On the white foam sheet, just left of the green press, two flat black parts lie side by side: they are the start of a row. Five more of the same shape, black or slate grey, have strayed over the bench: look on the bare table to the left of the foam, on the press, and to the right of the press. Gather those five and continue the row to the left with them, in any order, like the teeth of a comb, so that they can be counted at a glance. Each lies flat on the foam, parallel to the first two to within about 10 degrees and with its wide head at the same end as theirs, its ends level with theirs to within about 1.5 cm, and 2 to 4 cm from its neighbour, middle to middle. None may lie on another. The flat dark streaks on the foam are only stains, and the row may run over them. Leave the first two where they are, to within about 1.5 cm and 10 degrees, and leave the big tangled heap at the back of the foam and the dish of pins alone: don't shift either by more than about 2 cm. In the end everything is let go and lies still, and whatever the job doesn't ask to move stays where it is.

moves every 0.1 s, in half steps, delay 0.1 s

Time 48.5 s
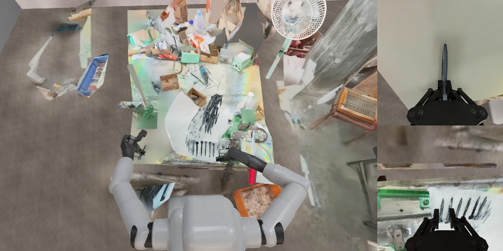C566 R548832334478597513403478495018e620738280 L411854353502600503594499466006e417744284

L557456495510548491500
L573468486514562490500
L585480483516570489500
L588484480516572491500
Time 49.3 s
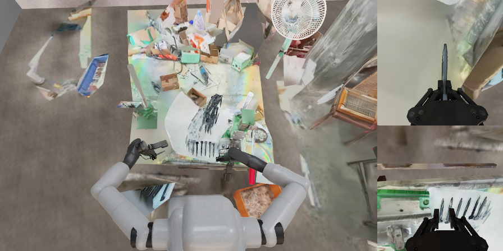C566 R548832334478597513403478495018e620738280 L441844348519597513532506406006e404735277

L589482486517572502500
L593482491518572503500e515498517
L595482492518572505500e520502521
L597484498518570505500
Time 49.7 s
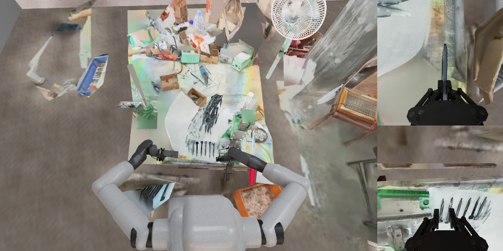C566 R548832334478597513403478495018e620738280 L458841345523596514481519404006e406734280

L596486501517570508500
L591488508518572512500
L591490512518572514500
L582496525518572514500
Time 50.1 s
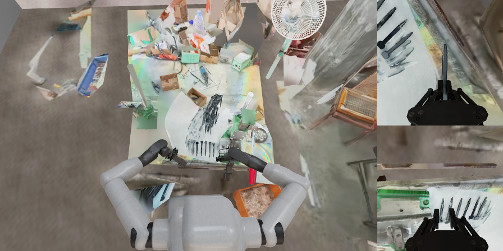C566 R548832334478597513403478495018e620738280 L477839346524596514434526429006e414733288

L575500538518572514500
L560510558521570515500
L551516571521568515500
L534522570516558514500
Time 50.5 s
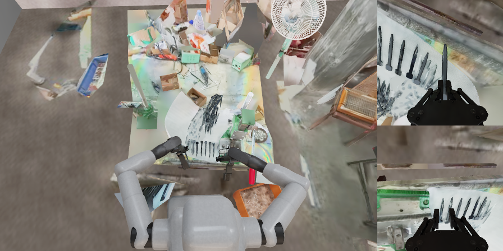C566 R548832334478597513403478495018e620738280 L491841354522596516406525477006e430732297

L524524566514548513500
L514528550511532509500
L509530531506522507500
L502526514504512505500
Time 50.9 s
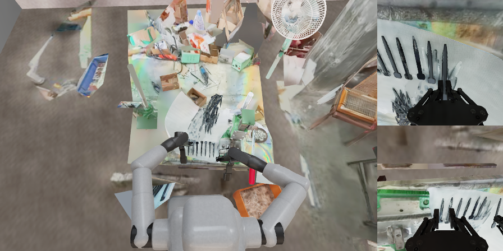C566 R548832334478597513403478495018e620738280 L497845366520596518402519509006e446735301

L500520506
L500512500
L499506498
hold
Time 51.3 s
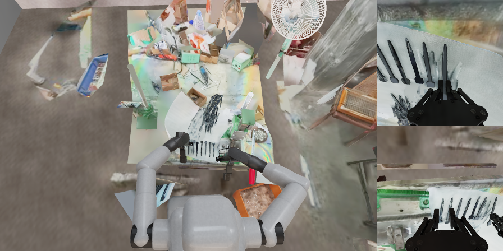C566 R548832334478597513403478495018e620738280 L497849367519596519402517513006e451737300

hold
L505502495
L508504490499498498500
L506504492499498498514
L499502496500500500514
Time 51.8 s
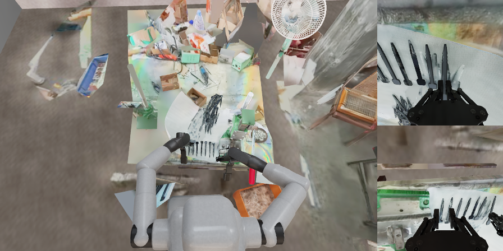C566 R548832334478597513403478495018e620738280 L498849366519596519402517512007e451737300

L498500501500500500510
hold
hold
hold
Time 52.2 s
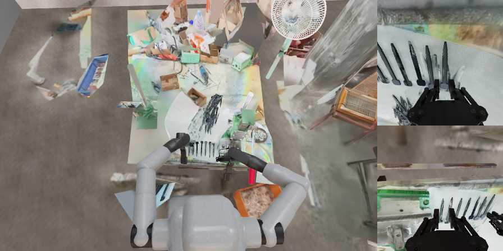C566 R548832334478597513403478495018e620738280 L498849366519596519402517512018e450737300

hold
L499486496
L500470492
L503454466508500500500
L506448438515500500500
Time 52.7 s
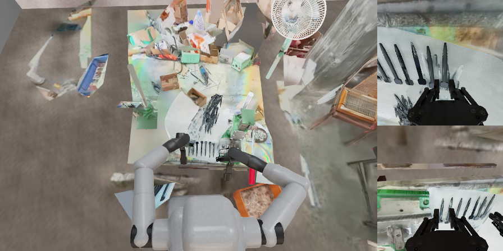C566 R548832334478597513403478495018e620738280 L497846364519596520402516512018e445735300

L510450400512500499500
L512452385514500498500
L510460392512502499500
L507466405508502500500
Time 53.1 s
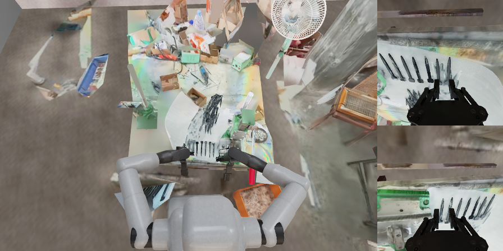C566 R548832334478597513403478495018e620738280 L498837346518594530402515512018e429728298

L505474434506500500500
L503480449e478504487
L501490475e487506491
L502498491
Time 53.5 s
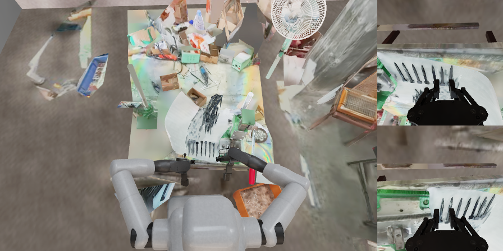C566 R548832334478597513403478495018e620738280 L499832334518592534402514513018e422726295

L500500500
hold
hold
hold
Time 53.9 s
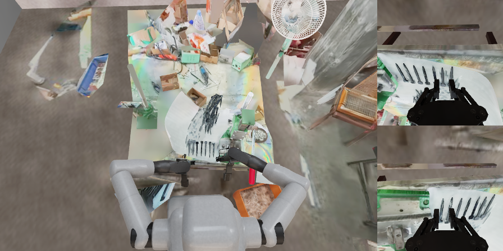C566 R548832334478597513403478495018e620738280 L499832333518593534402514513018e422727295

hold
hold
hold
hold
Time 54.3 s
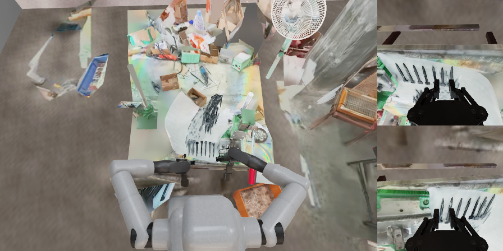C566 R548832334478597513403478495018e620738280 L499832333518592534402514513018e422727295

hold
hold
hold
hold
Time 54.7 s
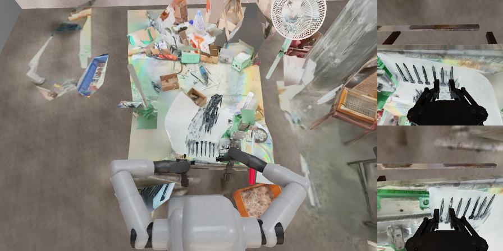C566 R548832334478597513403478495018e620738280 L499832333518592534402514513018e422727295

done
